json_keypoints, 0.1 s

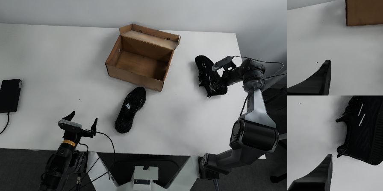R 368 -357 159, 28 4 -96, 51 -85 12, 99. L 170 272 121, 91 -15 -38, -21 -97 -13, 100. Camera -48 8 882, 41 0 -91, 4 -100 2
{"right": {"points": [333.5, -362.0, 273.8, 337.2, -306.4, 152.0, 397.9, -407.9, 165.7]}, "left": {"points": [60.6, 290.2, 166.8, 157.1, 214.0, 112.9, 182.8, 330.5, 128.5]}}

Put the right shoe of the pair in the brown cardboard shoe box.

{"right": {"points": [337.4, -378.5, 271.5, 340.9, -314.0, 153.9, 403.8, -416.2, 161.1]}}
